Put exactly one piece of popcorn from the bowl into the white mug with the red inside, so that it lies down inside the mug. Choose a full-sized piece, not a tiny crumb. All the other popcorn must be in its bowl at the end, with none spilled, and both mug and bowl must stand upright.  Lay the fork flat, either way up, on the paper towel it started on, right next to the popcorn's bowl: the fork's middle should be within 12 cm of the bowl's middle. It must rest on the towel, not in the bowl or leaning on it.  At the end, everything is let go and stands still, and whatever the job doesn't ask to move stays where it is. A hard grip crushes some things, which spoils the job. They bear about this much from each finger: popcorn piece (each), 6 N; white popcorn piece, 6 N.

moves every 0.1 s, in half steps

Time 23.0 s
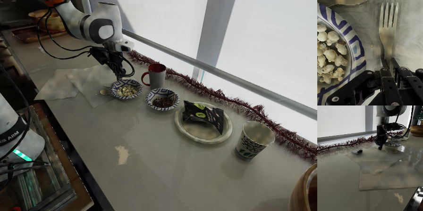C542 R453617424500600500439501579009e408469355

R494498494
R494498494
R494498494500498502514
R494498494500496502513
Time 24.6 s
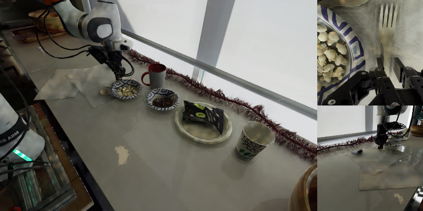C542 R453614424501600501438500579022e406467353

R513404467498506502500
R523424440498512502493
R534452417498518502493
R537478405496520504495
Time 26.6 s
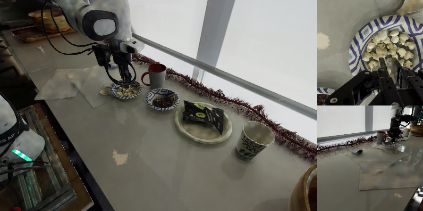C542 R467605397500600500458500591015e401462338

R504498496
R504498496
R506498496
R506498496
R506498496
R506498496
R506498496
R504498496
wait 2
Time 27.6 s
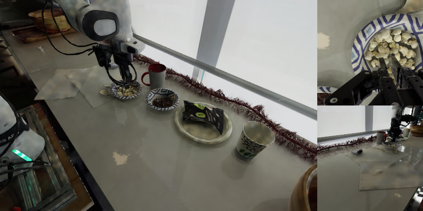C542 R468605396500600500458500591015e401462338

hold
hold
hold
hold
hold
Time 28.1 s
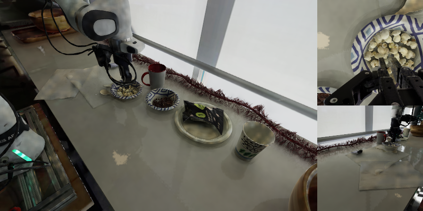C542 R467605396500600500458500591015e401462338

hold
hold
R496512498500504500500
R492520497500506500500
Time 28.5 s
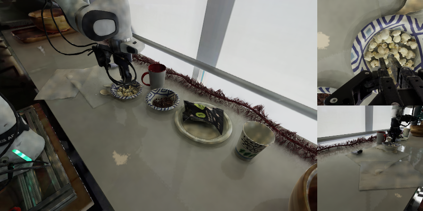C542 R467605396500600500458500591015e401462338

R490528497500508500500
R492524499500508500500
R494526500500508500500
R496526502500508500500
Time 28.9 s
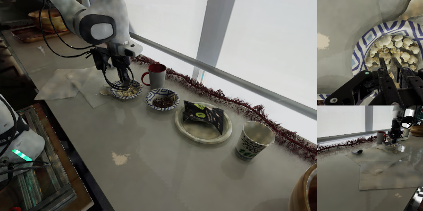C542 R466607395500600500459500591015e401462338

R496528502500510502500
R496530502498510502500
R496532502498510502500
R498528504498508500500
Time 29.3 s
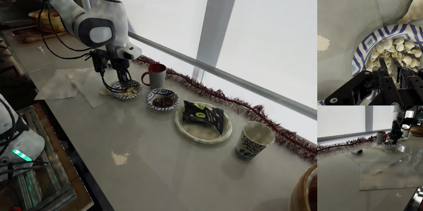C542 R465609394500600501461499592015e402462339

R500524506498506500500
R500518506
R502514506
R502514506
R502514506
R502514506
R502514506
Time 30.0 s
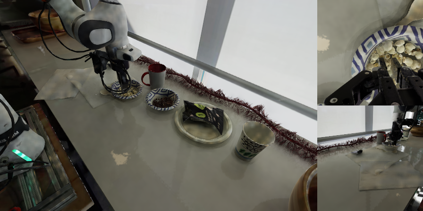C542 R464611394500600501462499592015e402462339

R502514506
R502512506
R504508506
R506504506
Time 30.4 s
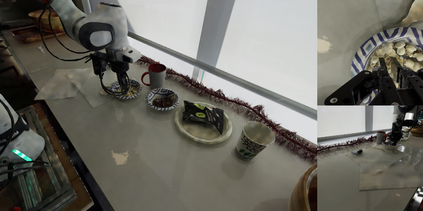C542 R464612394500600500464500593015e403463340

R506500506
R507498508
R507498508
R507498508
R508498505
R508498505
R506498506
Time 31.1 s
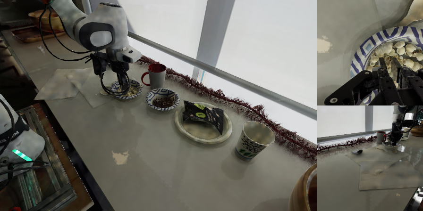C542 R464612394500600500464500593015e404463340

R506498504
R506500504
R504500504
R504500504
R506500504
R506498504
R506498504
R506502504
R504504504
R504506504
R506506504
R506506504
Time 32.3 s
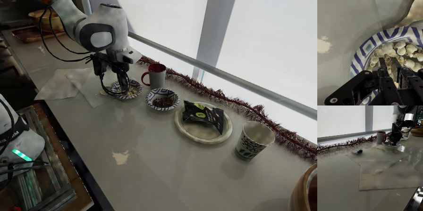C542 R464613394500600500464500593015e404463341

R506506504
R506506506
R506506506
R506506506
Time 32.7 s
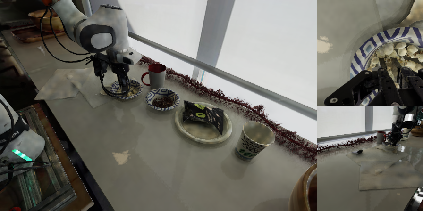C542 R464614394500600500464500593015e405463342

R504504504
R504506504
R504506504
R504506504
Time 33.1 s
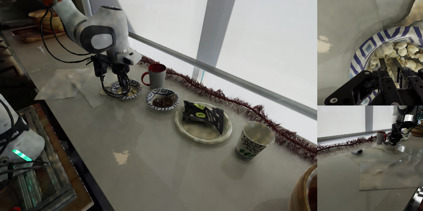C542 R464614394500600500464500593015e405464342

R504508504
R502508504
R502510502
R502510502
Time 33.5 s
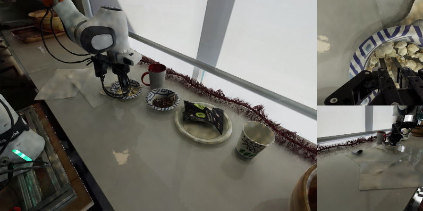C542 R465615395501600501464500593015e405464342

R502512502
R500512502
R500512500
R500512500
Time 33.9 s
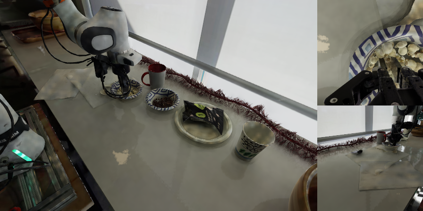C542 R465615395501600501464500593015e406464342

R500500500500500500500
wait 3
R502480500
R502460502498500502500
R510440503
R516420505
R514430503
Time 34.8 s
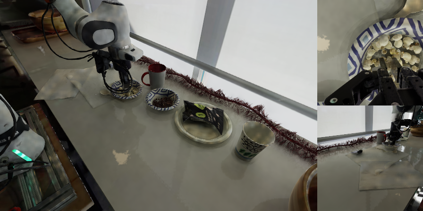C542 R467610397501600501464499593015e404463341

R508448497
R501470490
R497484486
R497488486
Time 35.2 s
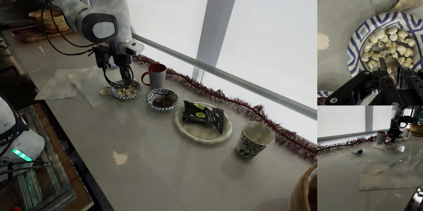C542 R467606398501600502464499593015e402462339

R497488486
R497488486
R499488488
R501488492
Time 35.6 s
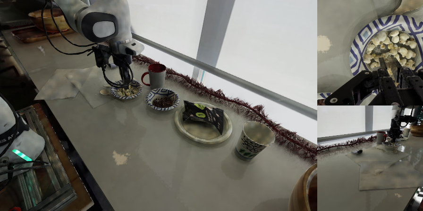C542 R467606396500600500464499593015e401462338

R502490496
R502494498
R502496498
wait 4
R508474501
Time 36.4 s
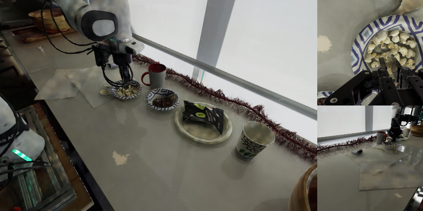C542 R467605396500600500464500593015e400462337

R512448505
R521414512
R527388516
R542398527
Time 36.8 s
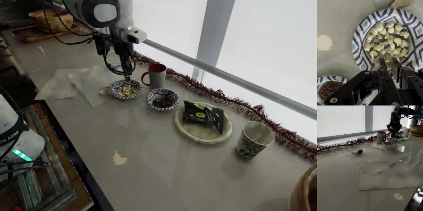C542 R469596397499600500464500593015e397461334

R557416534
R565444539
R576476546
R584502554
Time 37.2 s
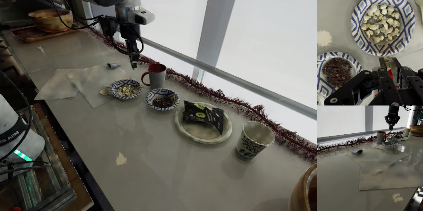C542 R478581402501600501465499594015e396460333

R591520559
R572530548496496504500
R572532548498496504500
R568530549498494504500
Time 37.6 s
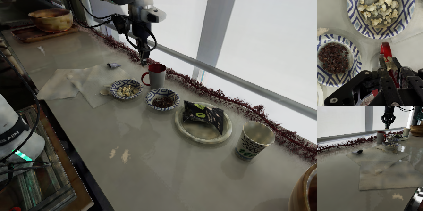C542 R487581407501600500466500594015e403462339

R566524549500494502500
R560522547
R545522539
R537522533500496504500
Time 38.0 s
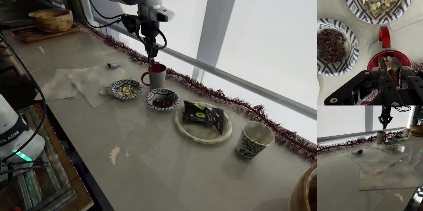C542 R496582412502600500465501594015e409465344

R533522532500496504500
R530520530500496504500
R528520530500496504500
R526522528502496504500
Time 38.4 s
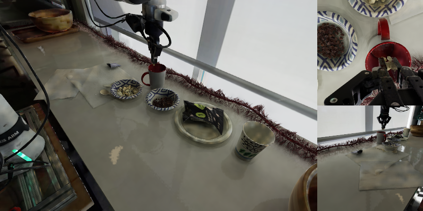C542 R499582414501600499466501594015e412467346

R524522528502496504500
R522522526502496504500
R520522526502494504500
R514522523502494504500
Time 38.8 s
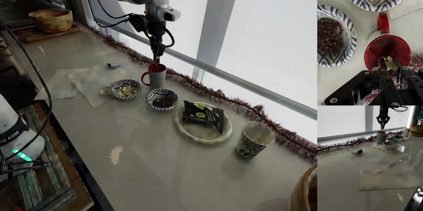C542 R501582415502600499466501594015e414468348

R510522521502496504500
R505520518502496504500
R505520518502496504500
R503520518502496504500
R503520516502496504500
R503520516502496504500
R503520516502496504500
R503520516502496504500
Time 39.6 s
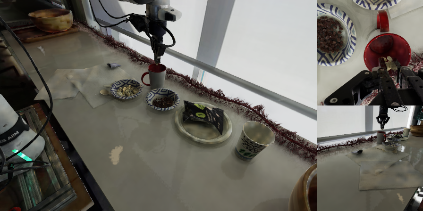C542 R502582415502600499465502594015e414469348

R505520518502496504500
R503518516
R503514516
R499508514
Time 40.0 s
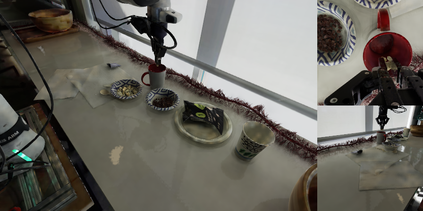C542 R503584416501600498464502593015e416469349

R499504512
R497504512
R497504510
R497504510
R497504510
R497504510
R497504510
R497504510
